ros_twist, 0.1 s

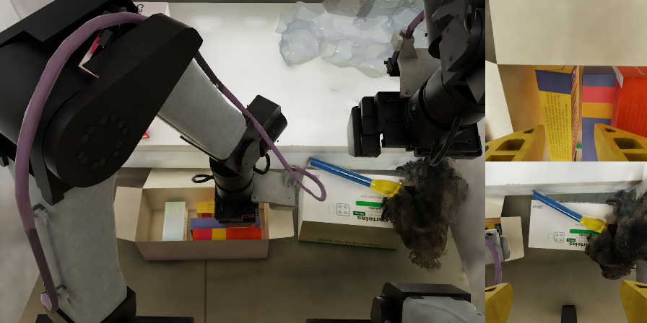R 213 -182 315, 34 1 -94, 0 -100 -1, 77. L 244 20 96, 16 -5 -99, -99 -3 -15, 35. Camera -89 3 711, 57 2 -82, 2 -100 -1

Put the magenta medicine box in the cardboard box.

right_twist: {linear: {x: 0.000, y: 0.000, z: 0.000}, angular: {x: 0.00, y: 0.00, z: 0.00}}
right_gripper: {position: 0.077}
left_twist: {linear: {x: -0.015, y: -0.004, z: 0.122}, angular: {x: -0.03, y: -0.04, z: 0.00}}
left_gripper: {position: 0.034}
